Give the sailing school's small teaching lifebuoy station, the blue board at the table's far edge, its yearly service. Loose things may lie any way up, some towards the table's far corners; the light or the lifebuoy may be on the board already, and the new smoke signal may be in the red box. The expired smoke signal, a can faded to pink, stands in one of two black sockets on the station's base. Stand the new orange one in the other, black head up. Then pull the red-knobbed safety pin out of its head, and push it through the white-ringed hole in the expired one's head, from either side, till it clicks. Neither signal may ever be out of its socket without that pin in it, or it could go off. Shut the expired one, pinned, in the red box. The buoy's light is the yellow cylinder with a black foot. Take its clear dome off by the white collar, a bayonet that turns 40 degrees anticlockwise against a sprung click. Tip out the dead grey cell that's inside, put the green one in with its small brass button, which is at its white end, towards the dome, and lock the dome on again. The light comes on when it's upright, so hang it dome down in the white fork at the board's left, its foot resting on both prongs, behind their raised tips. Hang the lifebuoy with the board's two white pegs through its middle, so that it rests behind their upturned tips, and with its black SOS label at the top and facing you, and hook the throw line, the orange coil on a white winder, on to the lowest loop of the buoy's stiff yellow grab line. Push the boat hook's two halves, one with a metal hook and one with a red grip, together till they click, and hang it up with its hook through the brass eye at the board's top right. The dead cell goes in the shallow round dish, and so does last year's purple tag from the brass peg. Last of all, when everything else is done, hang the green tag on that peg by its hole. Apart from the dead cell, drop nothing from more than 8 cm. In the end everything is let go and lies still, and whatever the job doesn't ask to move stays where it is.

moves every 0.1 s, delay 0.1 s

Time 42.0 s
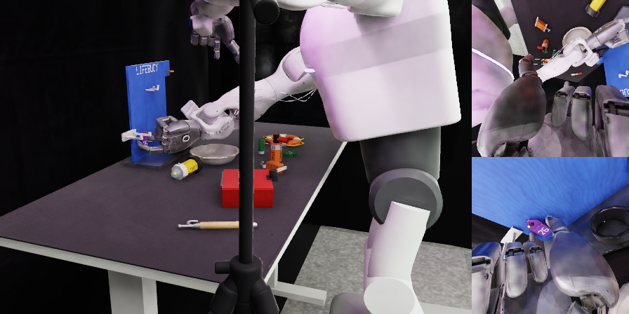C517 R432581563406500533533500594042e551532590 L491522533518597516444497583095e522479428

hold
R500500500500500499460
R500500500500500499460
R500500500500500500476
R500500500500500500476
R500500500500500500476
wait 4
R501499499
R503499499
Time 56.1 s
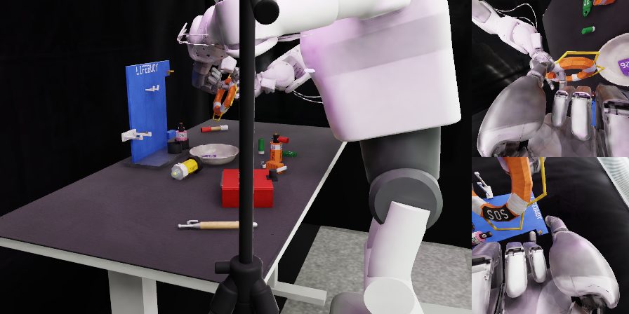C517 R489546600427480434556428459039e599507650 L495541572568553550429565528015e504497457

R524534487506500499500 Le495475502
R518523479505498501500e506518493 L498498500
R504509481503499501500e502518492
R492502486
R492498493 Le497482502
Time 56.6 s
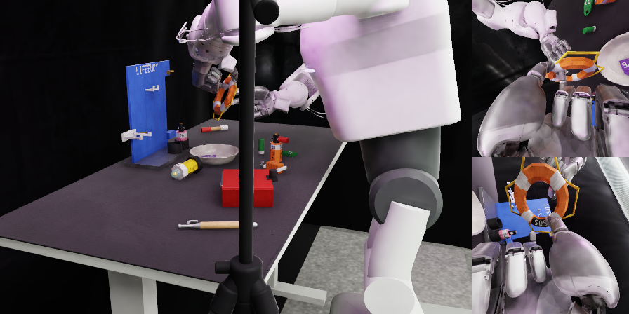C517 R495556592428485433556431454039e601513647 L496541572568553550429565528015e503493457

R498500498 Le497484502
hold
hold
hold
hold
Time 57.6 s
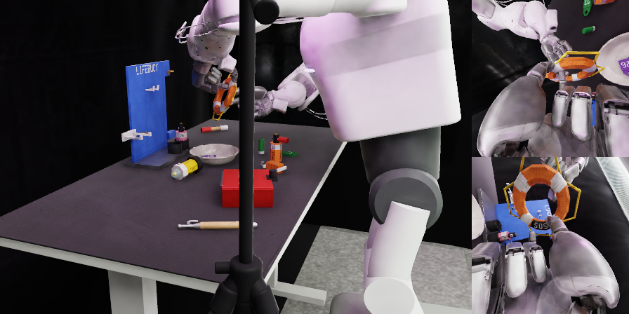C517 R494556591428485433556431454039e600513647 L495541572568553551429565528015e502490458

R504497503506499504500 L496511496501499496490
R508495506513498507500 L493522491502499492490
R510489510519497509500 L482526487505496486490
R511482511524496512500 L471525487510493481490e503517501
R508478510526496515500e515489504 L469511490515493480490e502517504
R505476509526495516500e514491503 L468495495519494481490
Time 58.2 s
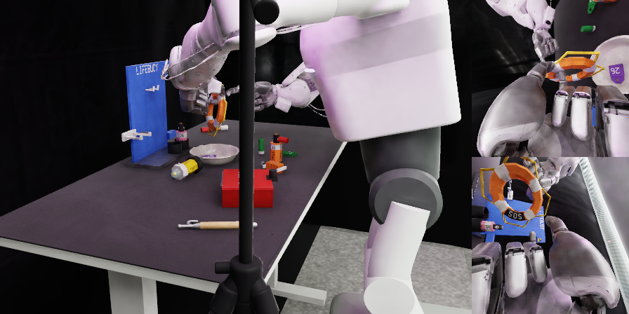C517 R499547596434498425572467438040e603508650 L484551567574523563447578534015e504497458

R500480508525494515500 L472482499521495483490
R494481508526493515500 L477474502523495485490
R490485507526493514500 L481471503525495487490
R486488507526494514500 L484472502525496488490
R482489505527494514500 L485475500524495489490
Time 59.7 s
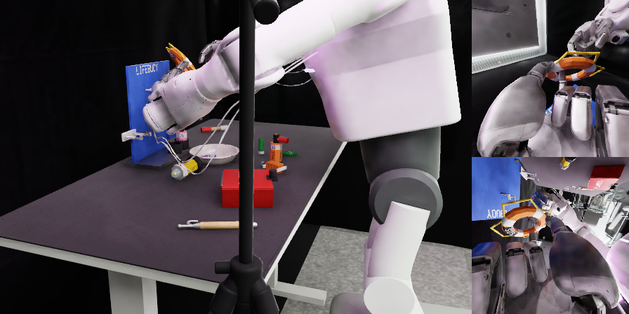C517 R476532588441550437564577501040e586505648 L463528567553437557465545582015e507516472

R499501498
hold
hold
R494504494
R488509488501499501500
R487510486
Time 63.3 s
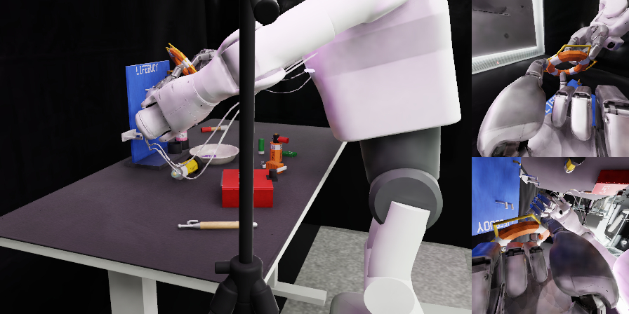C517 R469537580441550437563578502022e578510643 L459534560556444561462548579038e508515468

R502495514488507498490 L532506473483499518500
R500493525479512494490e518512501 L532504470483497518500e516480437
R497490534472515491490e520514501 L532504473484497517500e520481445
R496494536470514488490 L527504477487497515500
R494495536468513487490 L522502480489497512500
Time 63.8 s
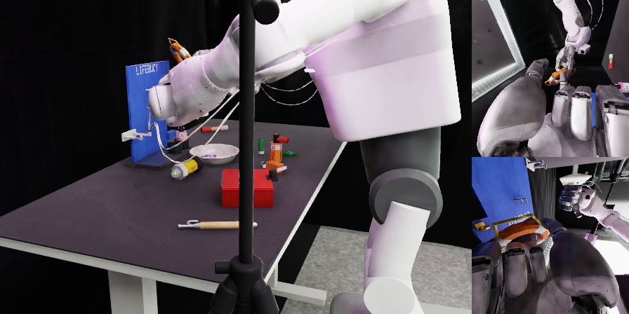C517 R468533595431531434568559457022e584514644 L477536547565484574443553562038e514505443

R496500532467509486490 L517502485492498509500
R498503528466505486490 L513501489494498507500
R502504520466501487490 L507501495497499503500
R505505515465498488490 L500501498
R508503508464495491490
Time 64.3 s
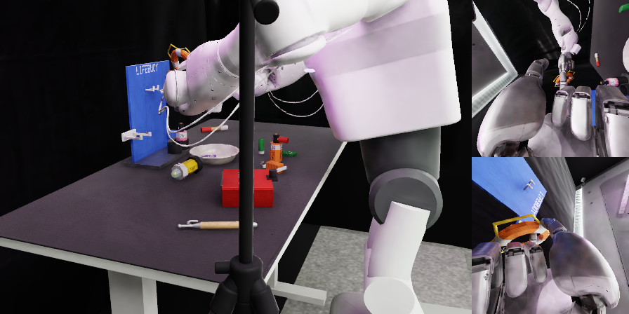C517 R468534609431503428572499431022e590519642 L483536542565497576436553556038e519500434

R510501501464492495490
R512499496464491498490
R513497493464490499490
R514498490464490500490e510523484
R513498489464491500490e511526480
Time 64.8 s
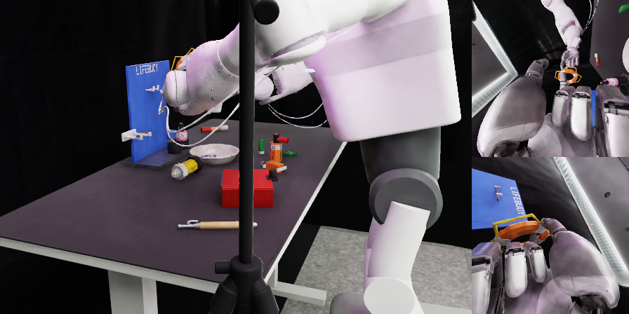C517 R474533607443454431581456462022e594527638 L483536542565497576436553556038e519500434

R512501488463492499490
R510502487464493499490
R508506486464492497490
R507509485464492496490
R504512483464493494490e509521474
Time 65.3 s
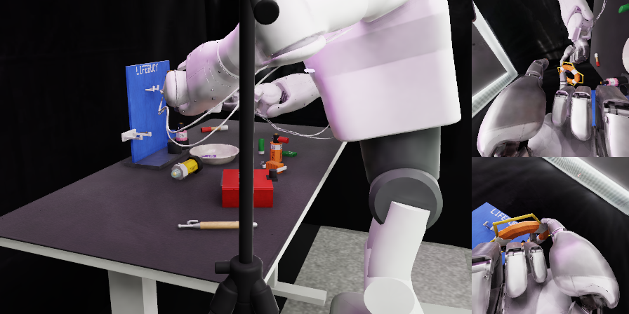C517 R479536600448420470581442512022e599539627 L483536542565497576436553556038e519500434

R502514482464492492490e509520473
R500516480463492491490
R498515479464492491490
R496513478465491491490
R494512479465491491490
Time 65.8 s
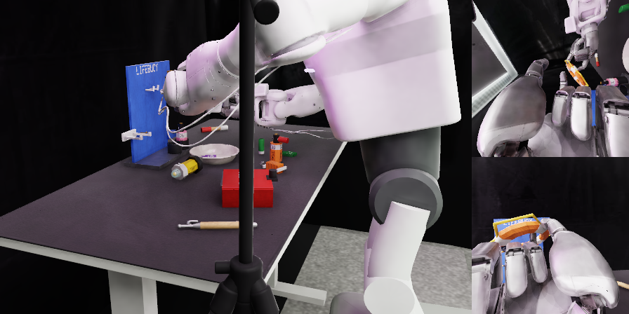C517 R479545589435426516565456561022e601547614 L483536542565497576436553556038e519500434

R492510481464491492490
R490509482464491493490
R486507486464491493490e493505485
R484506489463491493490e491504487
R481506493465491493490
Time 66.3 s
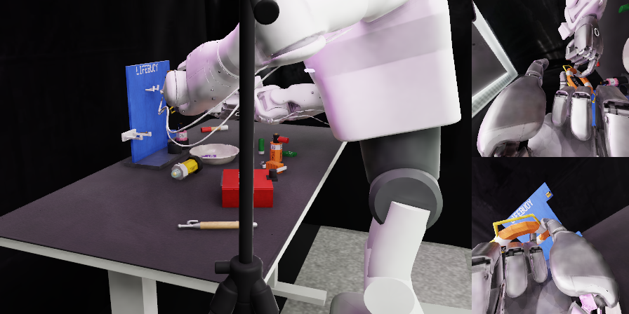C517 R472550580420461545548502588022e599551605 L483536542565497576436553556038e519500434

R478507496465491492490
R477508499465490491490
R476510500465488491490
R477509501468485490490
R479508500470483490490
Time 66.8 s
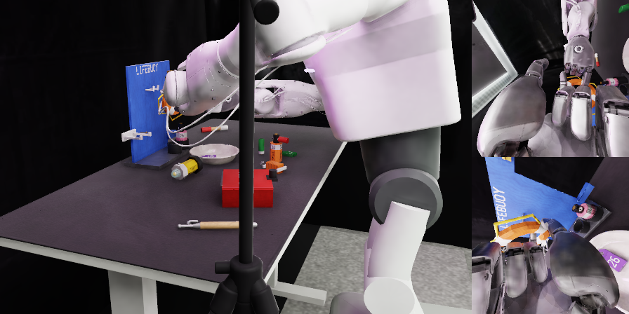C517 R460555579407507536534551579022e591551600 L483536542565497576436553556038e519500434

R482504501476483492490
R485500502481483494490
R483499505489490497490
R480498508496496499490
R488498504
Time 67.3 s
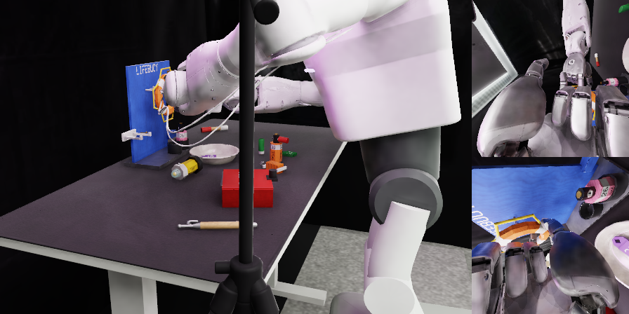C517 R450557581403524509524570567022e580548602 L483536542565497576436553556038e519500434

R497498501
hold
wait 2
R495499501
R491498503
R489498503500501501490
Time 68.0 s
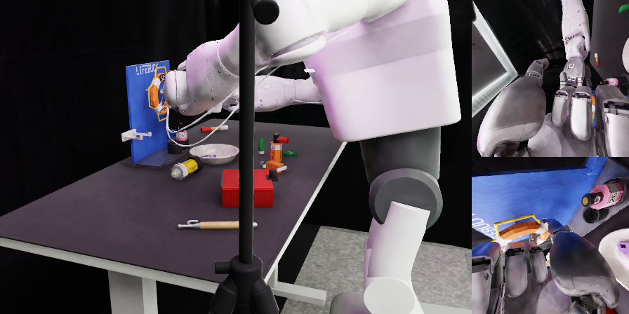C517 R448556582403524509524570567022e576546602 L483536542565497576436553556038e519500434

R489499503
R489499503
R489498504
R490499504
R491500503e489492506
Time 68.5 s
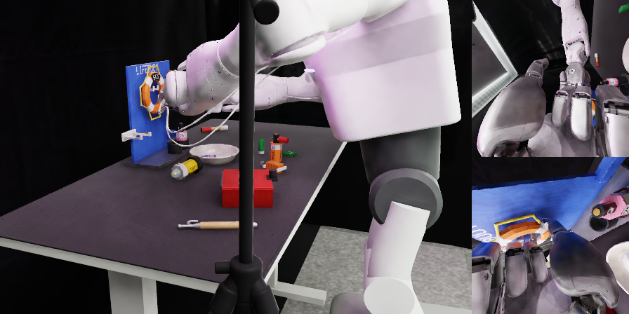C517 R442556584403524509524571567022e570543602 L483536542565497576436553556038e519500434

R495505501e493494507
R498510502
R500511501
R500510500
R500505499
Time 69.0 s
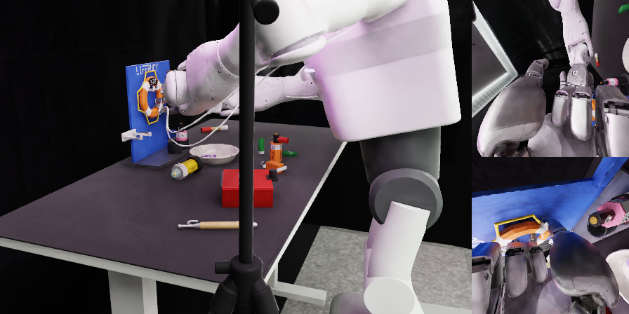C517 R441561585403524509524571567022e568541603 L483536542565497576436553556038e519500434

R500501499
R500500500
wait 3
R500500500500500500523 L492507490495496504500
R500500500500500500523 L484513481491493508500
R500500500500500500516 L475520470487490512500
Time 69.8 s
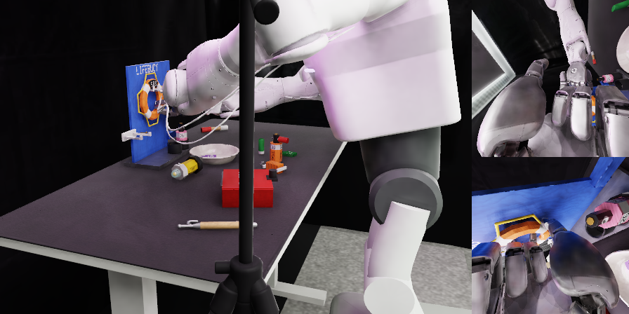C517 R440561584403524509524571567037e568542604 L479539538560506579430552549039e521498432

L470525463483487514500
R513497499 L471522465484487513500
R526494498e529511513 L475518469487489511500
R524497498509501503500e527508514 L482514477490492508500
R518498497517501507500 L487510484492495506500
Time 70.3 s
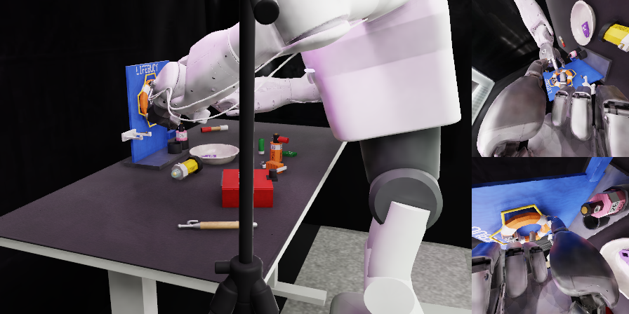C517 R448559583403520511522567571039e574544607 L466550521538540583412544519039e526494426

R510500495523501511500 L494505492496497503500
R504501494529501514500 L498501498
R503499491531501516500
R504498489530500517500
R507499487530499517500
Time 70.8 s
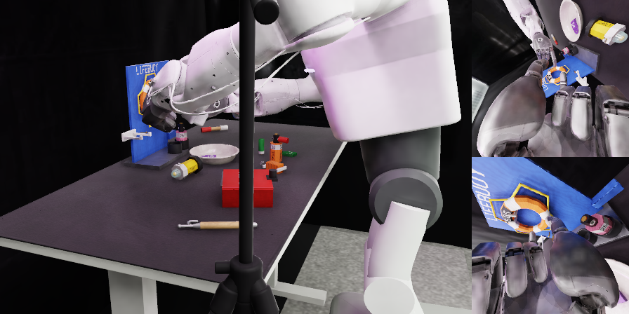C517 R452559578402485514510526596039e578544611 L464551519535544583410542516039e527494425

R508499488530499517500
R509498488529499518500
R510498487529498518500
R512498487529498519500
R513498488528498520500
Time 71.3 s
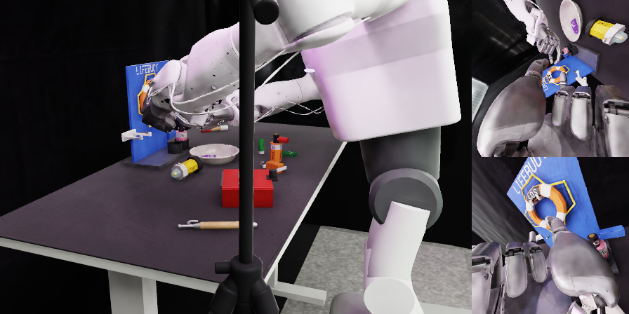C517 R457558571414450492508472596039e577541616 L464551519535544583411542516039e527494425

R515498487527498520500
R516499487527497521500
R518499488527496522500e495489513
R520499488526496522500e496489514
R522499488525495523500
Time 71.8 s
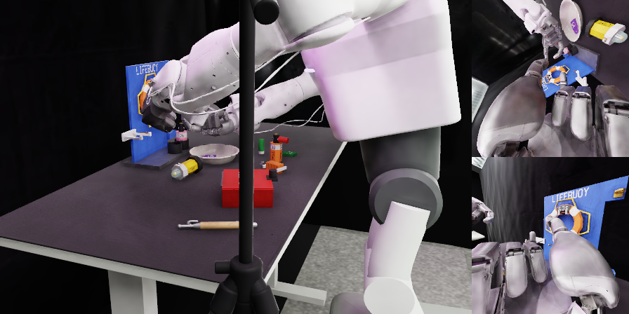C517 R467557564441433455523433571039e577537621 L464551519535544583411542516039e527494425

R524499488524494523500
R526501488523492523500
R528502488523491524500
R529504489522491524500
R530505489522489524500
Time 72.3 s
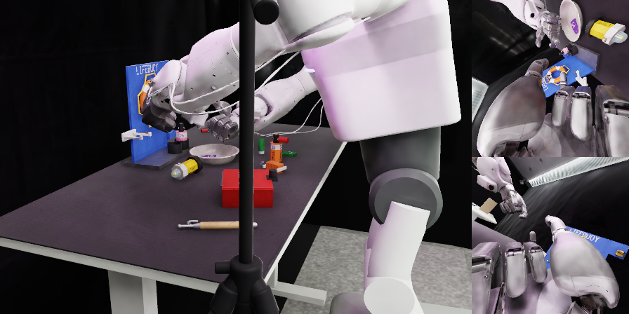C517 R481558557482443420548424543039e576533626 L464551519535544583411542516039e527494425

R530507489522488524500
R529507490520488524500
R528508491520487524500
R528509492520486525500
R527509492518485525500
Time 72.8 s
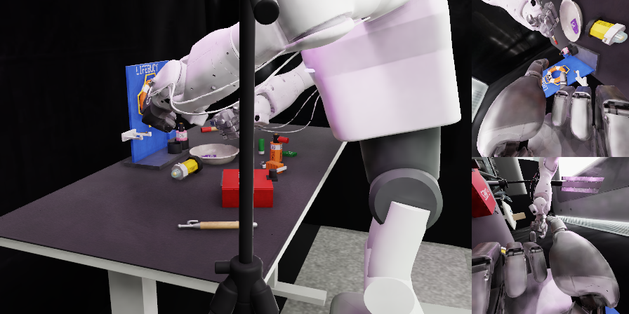C517 R498562551523482405573439530039e576528631 L464551519535544583411542516039e527494425

R525510493518485525500
R523510493517485525500
R522510494516484525500
R521511494516482525500
R519511495515482525500
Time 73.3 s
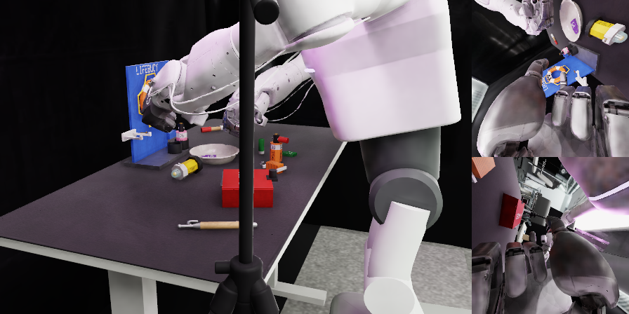C517 R511568547549531419586468540039e573522634 L464551519535544583411542516039e527494425

R517511495514482525500
R517512495514481525500
R515512495514480525500
R514512495514479525500
R512513495513479523500
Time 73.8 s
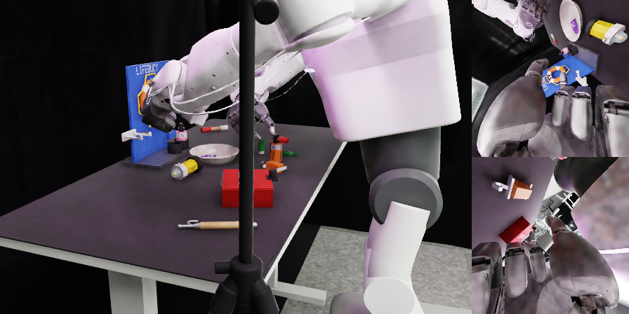C517 R521575544548574453575494566039e567516634 L464551519535544583411542516039e527494425

R511513496513480522500
R509512497512483520500
R507511497511486517500e484482497
R506513497507491510500e486486496
R504515497503496504500
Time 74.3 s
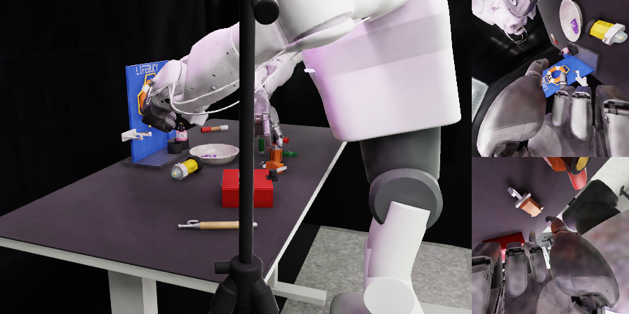C517 R526582542530594482553499585039e561510633 L464551519535544583411542516039e527494425

R503510498
R501503500
hold
hold
hold
R503510498499500501518
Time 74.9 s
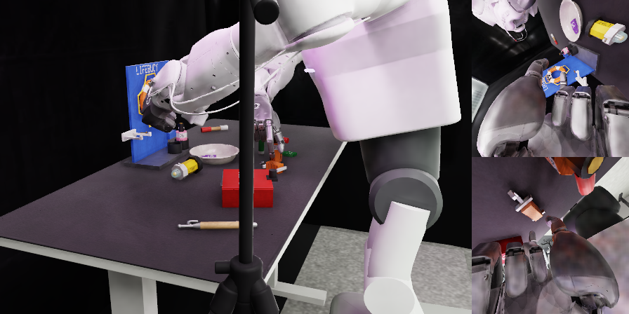C517 R526585542529594483552499585039e559511632 L464551519535544583411542516039e527494425

R505519497498501501518
R506521497499501500508
R506521496e494503493
R505515496e493499494
R502509498
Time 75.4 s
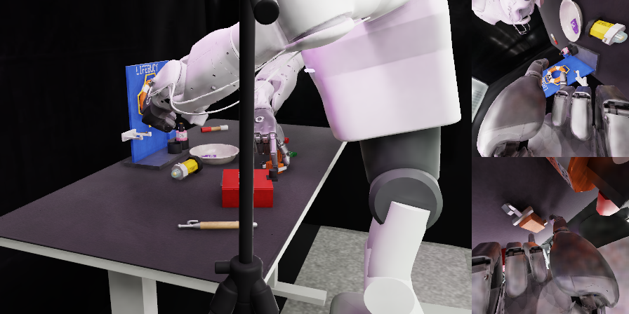C517 R529595540528594482553501585056e559513630 L464551519535544583411542516039e527494425

R501505499
hold
hold
hold
R500500500500500500460
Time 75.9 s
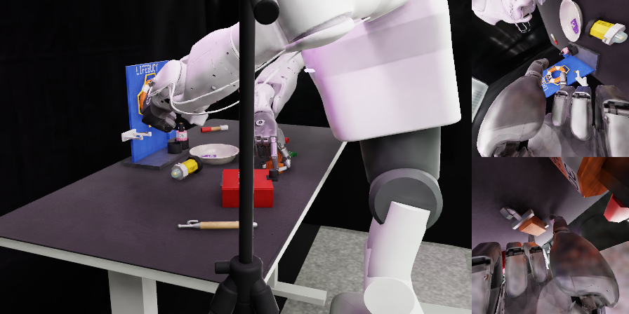C517 R530596540528594482553501585056e558514629 L464551519535544583411542516039e527494425

R500500500500500500460
R500500500500500500471
R500500500500500500486
hold
hold
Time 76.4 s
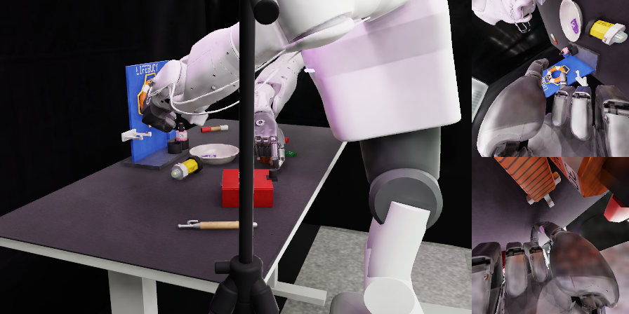C517 R530596540528594482553501585000e558514629 L464551519535544583411542516039e527494425

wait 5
R500500500500500500540
R500500500500500500540
R500500500500500500540
R500500500500500500526
R497489502500500500513e495487503
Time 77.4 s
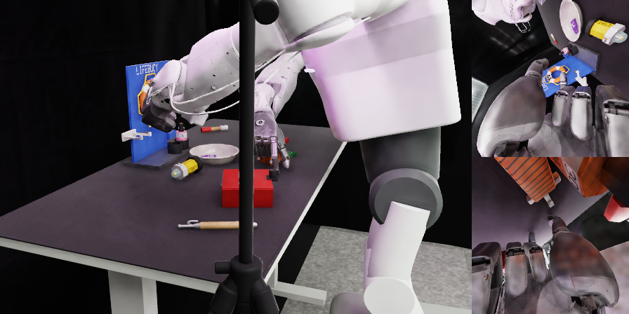C517 R530596540528594482553501585057e558512629 L464551519535544583411542516039e527494425

R493477505e494480506
R491475505
R493477505
R496487503
R499497501
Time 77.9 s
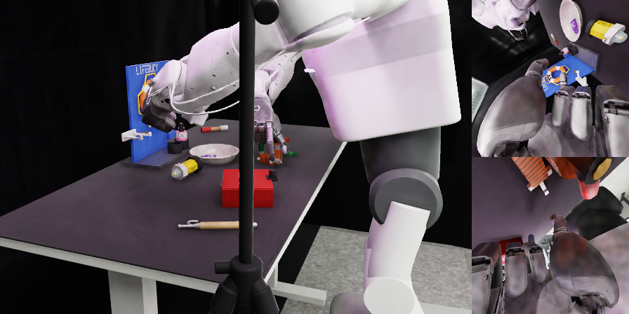C517 R526586542528594482553501585059e557506632 L464551519535544583411542516039e527494425

hold
hold
R494500509503500501500
R488500518506500502500
R478495525508499504500
R471489528510499506500
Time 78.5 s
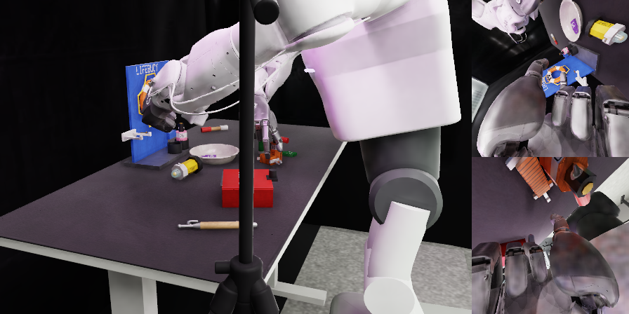C517 R521585549525596489553496585059e557502633 L464551519535544583411542516039e527494425

R475487533510500505500e494471503
R481488538510500502500e496470505
R492494534508501499500
R503500528506501497500
R505508516503500498500
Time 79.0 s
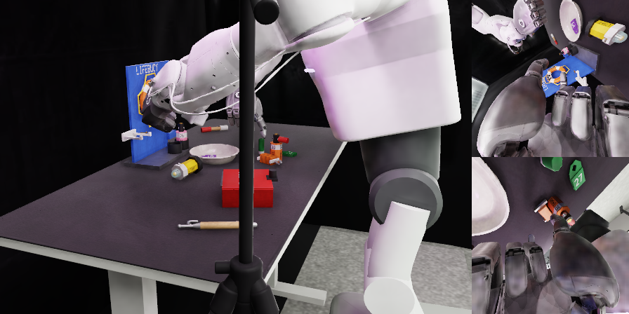C517 R514581566524597505553483583059e555492635 L464551519535544583411542516039e527494425

R503513504e495496496
R502509500e495495496
hold
hold
hold
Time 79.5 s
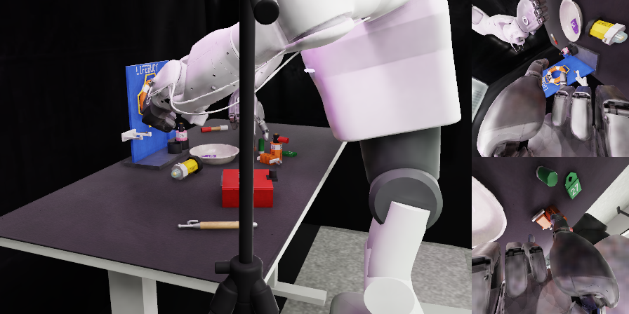C517 R515584567524597506553482583059e555492634 L464551519535544583411542516039e527494425

R501508502
R503517503
R505519502
R505517501500501500500
R503513500e494499494
R502510500e492495494
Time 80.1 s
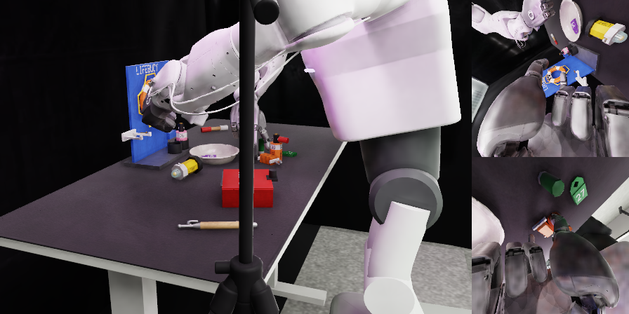C517 R518593568524597505554482582059e555495633 L464551519535544583411542516039e527494425

R501504500
hold
hold
hold
R500500500500500500460
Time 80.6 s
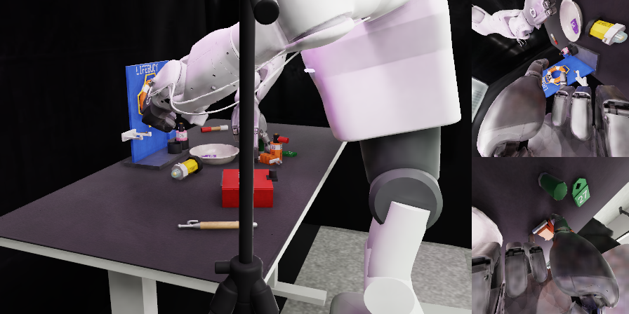C517 R518594568524597506554482583059e553494632 L464551519535544583411542516039e527494425

R500500500500500500460
R500500500500500500467
R500500500500500500482
hold
hold
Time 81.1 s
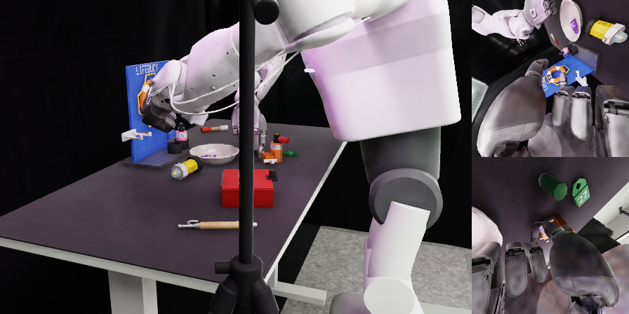C517 R518594568524597506554482583000e553494632 L464551519535544583411542516039e527494425

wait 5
R500500500500500500540
R500499500500500500540
R499499500500500500540
R499500500500500500527
R497489499500500500515e496487498
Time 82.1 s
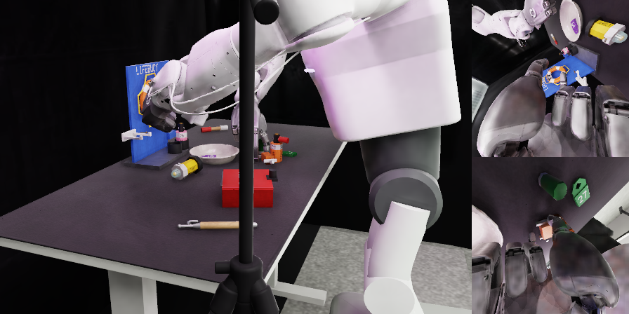C517 R517594569524597506554482582057e553492632 L464551519535544583411542516039e527494425

R495477498e496479499
R493474499
R494476500
R496487499
R499497500
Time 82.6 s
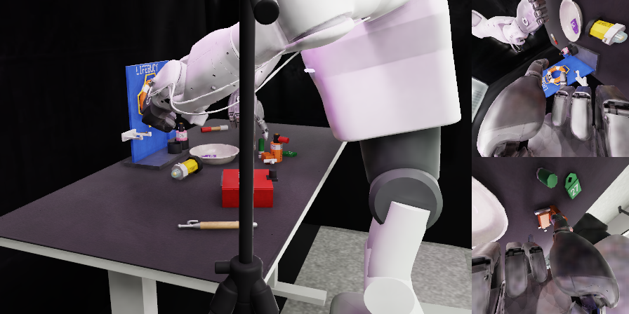C517 R515583568523597505554482582061e553486633 L464551519535544583411542516039e527494425

hold
hold
R496497509498505500500 L508504507498506504516
R491494519496511499500 L515508514496511507516
R485490530493517500500 L524512522495516511508
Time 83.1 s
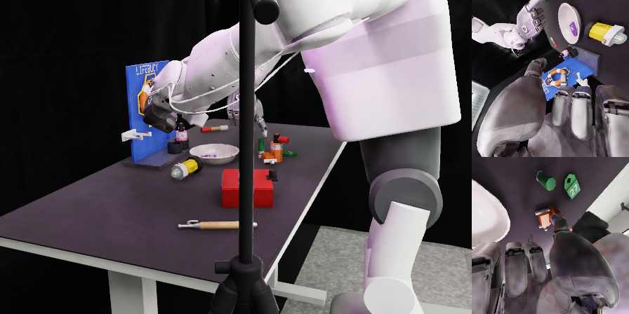C517 R513582572525597501560484578061e556485636 L467553522539548578410538522053e525495427

R482487537491521501500 L530515528494520514500
R482486539491522500500e525495518 L533516531493521515500
R483486539492521500500e524495515 L534517531493522516500
R486488534493518501500 L534518531493523517500
R489490529494516501500 L534517531493523517500
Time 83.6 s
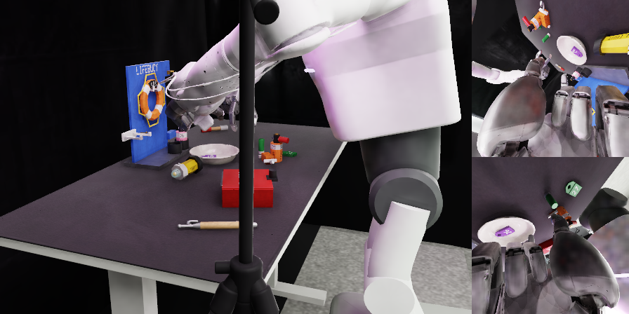C517 R503575591519595476586496551061e568485644 L485563538548571551418516555054e518498434

R492492522495512501500 L535517531493523517500
R494494516497509501500 L535518530493523517500
R497497508498504500500 L535518530494523517500
R499499502 L536518530494523517500
L533517526494521517500
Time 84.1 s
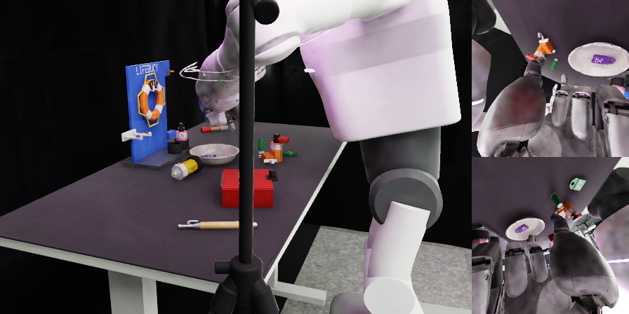C517 R501572599515594469592499539061e574485647 L505573555537590521446502584054e510502448

L529516523495520517500
L521515517496517515500
L514514510496514513500
L508515505498508507500
L504516502499503502500
